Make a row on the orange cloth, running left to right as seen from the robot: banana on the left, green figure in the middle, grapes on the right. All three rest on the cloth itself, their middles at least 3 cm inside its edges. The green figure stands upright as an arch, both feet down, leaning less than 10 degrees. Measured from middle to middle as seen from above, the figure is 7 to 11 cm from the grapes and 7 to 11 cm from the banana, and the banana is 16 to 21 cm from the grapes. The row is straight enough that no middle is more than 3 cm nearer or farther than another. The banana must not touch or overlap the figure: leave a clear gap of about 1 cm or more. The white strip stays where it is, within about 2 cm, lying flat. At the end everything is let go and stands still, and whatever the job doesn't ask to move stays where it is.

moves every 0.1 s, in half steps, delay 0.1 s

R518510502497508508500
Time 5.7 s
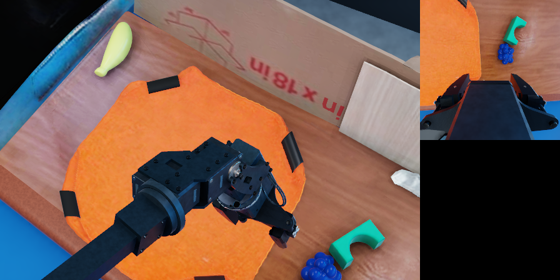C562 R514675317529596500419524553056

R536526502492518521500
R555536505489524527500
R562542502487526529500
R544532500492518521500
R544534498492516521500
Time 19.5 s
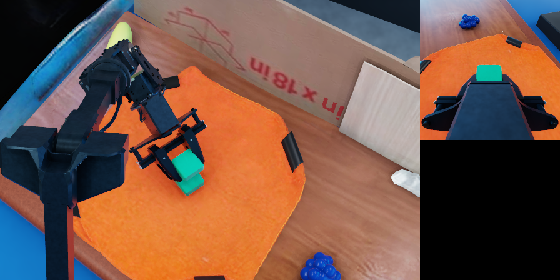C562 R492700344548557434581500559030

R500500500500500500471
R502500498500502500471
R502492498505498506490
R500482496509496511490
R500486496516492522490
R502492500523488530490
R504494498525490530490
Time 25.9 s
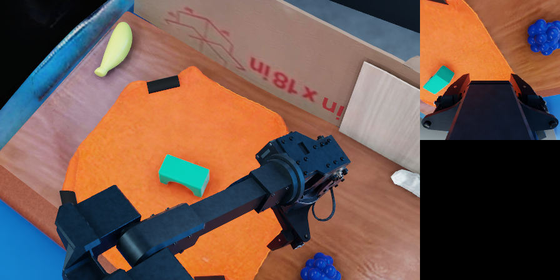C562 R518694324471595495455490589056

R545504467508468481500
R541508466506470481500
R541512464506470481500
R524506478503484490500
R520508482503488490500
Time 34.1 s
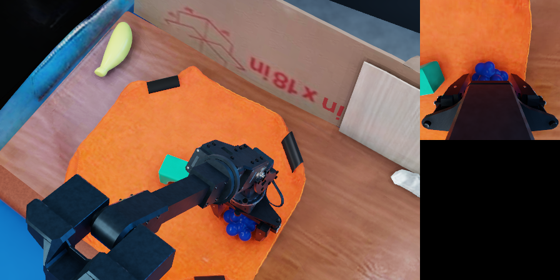C562 R510709331501600500416501554056

R496500504
R496500504
R496500504
R496500504
R496500504
R496500504
R496500504
R496500504
R496500502
R496500504
R496500504
R496500504
R496500504
R501470506
R505440510
R487432531504496498500
R474430561511492493500
R458458566508490495500
R455480569506490495500
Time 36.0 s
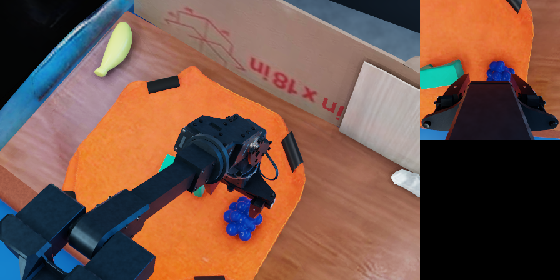C562 R507699337501600501415500552056

R454492565504490498500
R454494565504490498500
R454496563504492498500
R454496563504492498500
R470496541502494500500
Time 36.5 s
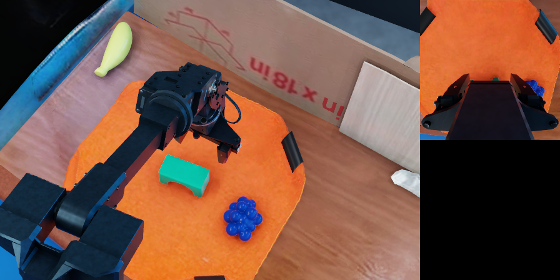C562 R497695353504600508412500548056

R470500539500494500500
R463500552502496498500
R454498565504492498500
R466500540500494500500
R470500539500494498500
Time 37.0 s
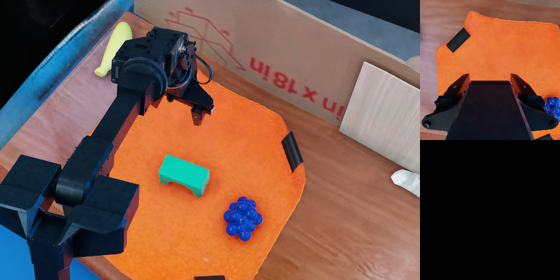C562 R488694366505599511410499543056

R465500554504494498500
R454502563504492498500
R466502538
R468504539502496498500
R463504550502496498500
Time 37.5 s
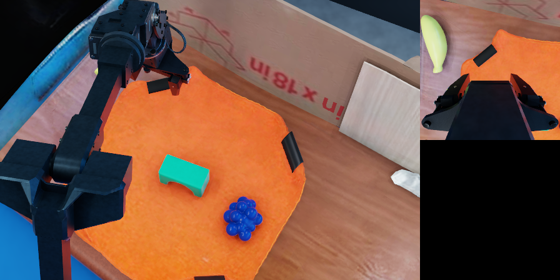C562 R482695377506599513409500541056

R454506563504492498500
R466506538502494498500
R469506535502496498500
R470508541502496498500
R466508542
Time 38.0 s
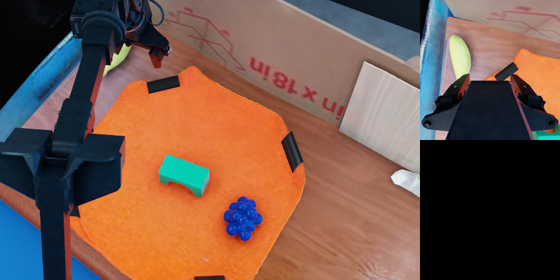C562 R475695388507598517408500538056

R469508533500496500500
R478504526
R484506518502496498500
R485508516
R485506514
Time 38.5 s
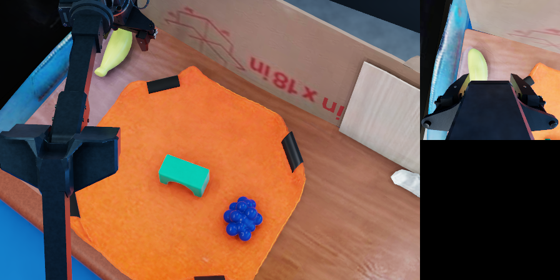C562 R471697396507598518406500535056

R485506512
R485506512500498500500
R487504511502496498500
R485506510
R489504507
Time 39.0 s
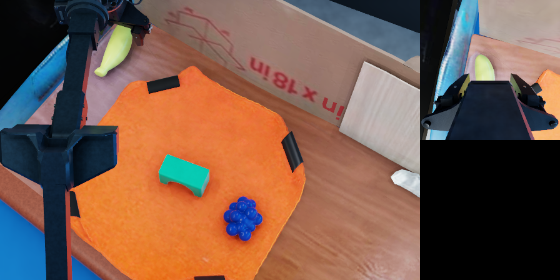C562 R469699399508598520406501534056

R490502503
R494500501
R494498499
R494498499
R494498499
R494498499
R494498499
R494498499
R494498499
R494496499
R494498499
R494496501
R494496501
R494498499
R491522495
R487548493498502500500
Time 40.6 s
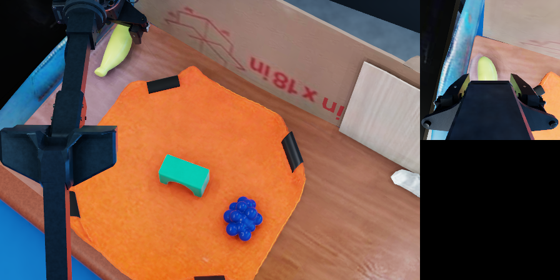C562 R468699400508598520406501534056

R487548495
R492542497
R496528498
R496518500
R496508500502500500460
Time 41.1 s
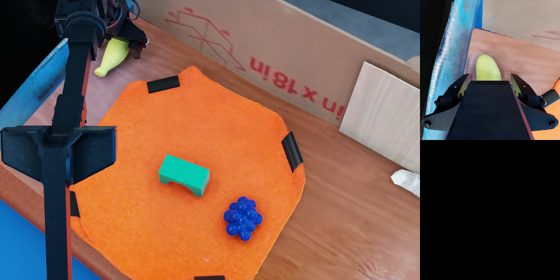C562 R467708399508598519406501535056

R496504500502500500460
R496500500500500500460
R496498502502500500469
R494500501502500500469
R496498502502500500469
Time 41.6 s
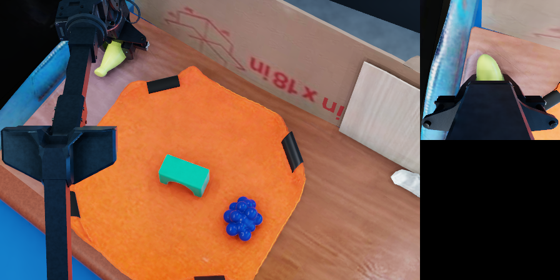C562 R467709399508598519406501535032

R496472502
R498442504502502500490
R501454490502506500490
R504472483504506500490
R504478480504506500490
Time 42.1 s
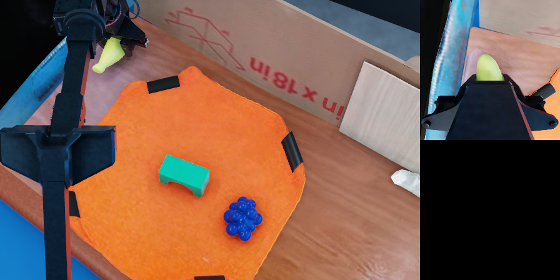C562 R467705397508598518407501537032

R502490482502506500490
R505488487
R505490489504504500490
R505490489
R503490488502504500490
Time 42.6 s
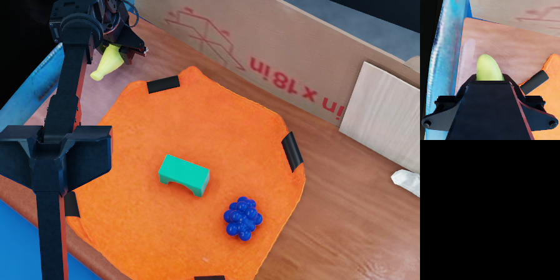C562 R468704393509598518408501540032

R503490492
R500492498
R500492502
R500496502
R500494502
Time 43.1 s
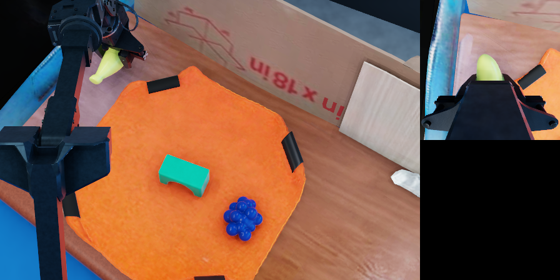C562 R468703391509598518409501541032

R498494502
R498494502
R500494502
R500494502
R500496502
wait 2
R506498479500508500490
R512496457502512500490
R514496438500514500490
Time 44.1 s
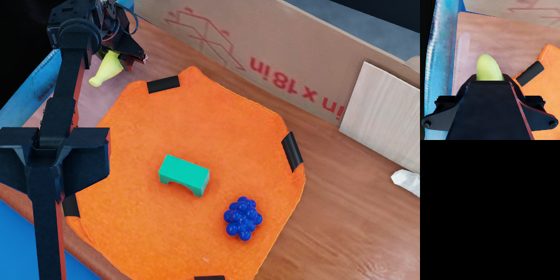C562 R468703388510598518410501544032

R519492432500516500490
R520494438500514500490
R522498438500514500490
R522502434500516500490
R518502438500514500490
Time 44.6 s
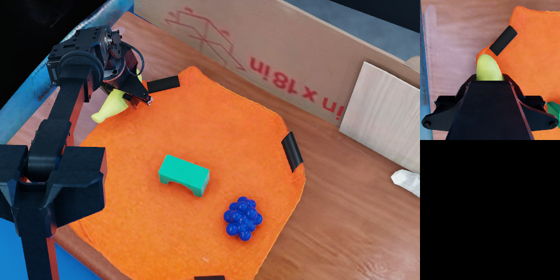C562 R472703372512598517417501555032

R514498460500510500490
R511504471500508500490
R509510471500510500490
R509512469498510500490
R510506479
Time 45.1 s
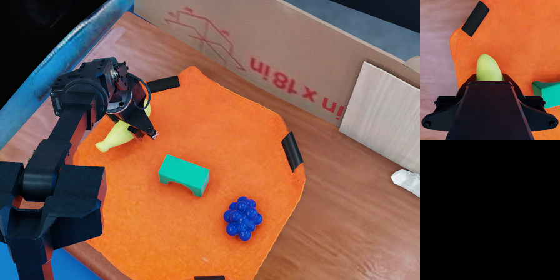C562 R474704362513598515422501562032

R505508491
R504514496
R504516496
R504516496
R504516496498504500490
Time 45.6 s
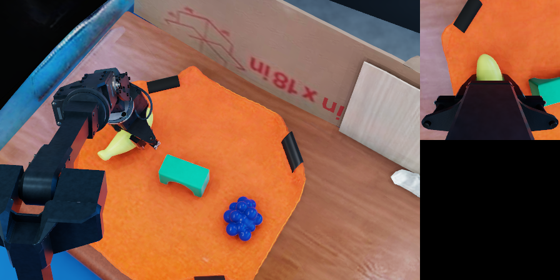C562 R475706361513598517423500563032

R504514498
R502514498
R504510498498500500517
R504506498498500500517
R502504498498500500515
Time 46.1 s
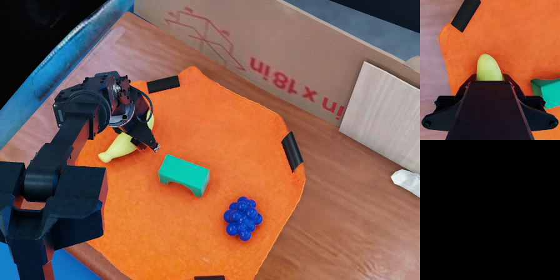C562 R475707361514598517423500564040

R502504498
R504502498
R502504498
R504504498
R504504498
R502504498
R502504498
R502504498
R504502498
R504504498
R502504498
R502504498
R504504498
R504504498
hold
R502504498
hold
R504504498
R502474504500500500508
R499446508500500500508
R494426505502500502505
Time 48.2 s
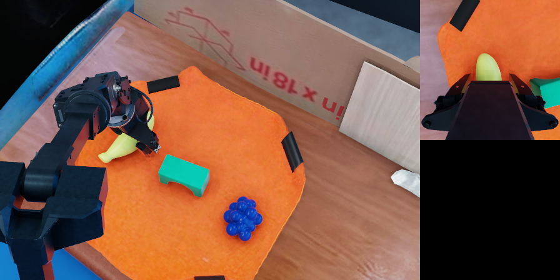C562 R475707360514598514423501564053

R490414503
R485426495502498502500
R483440494
R489466495
R492486501
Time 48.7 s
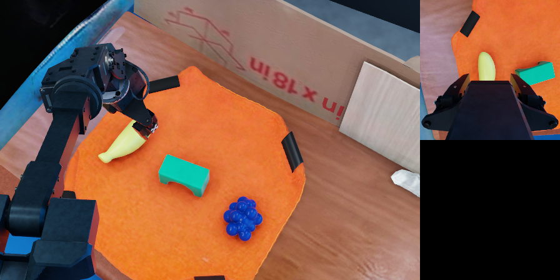C562 R475691359515598516424501565056

R494498499
R494498499
R494498501
R494498499
R494498499
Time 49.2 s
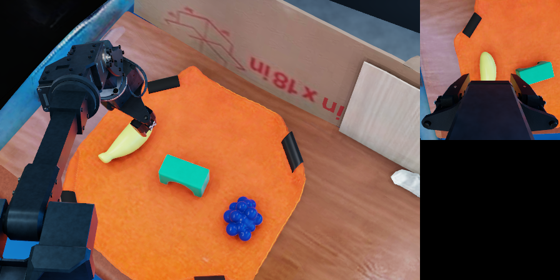C562 R475690359515598516424501565056

R494498501
R494500499
R494498499
R494500499
R496500498
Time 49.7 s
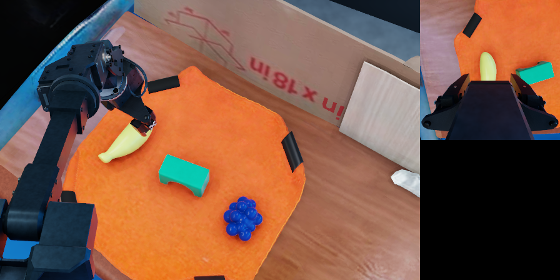C562 R475690359515598516424501565056

R494500499
R494500499
R494498499
R494498499
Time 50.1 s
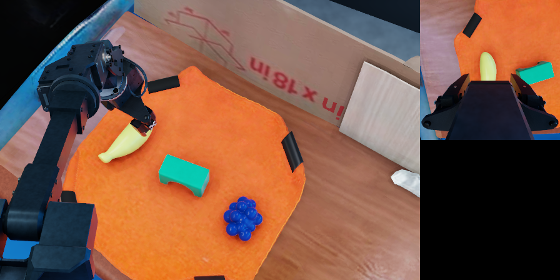C562 R475690359515598516424501565056

R494500499
R496498500
R496500498
R494498499
R494498499
R494500499
R494500499
done
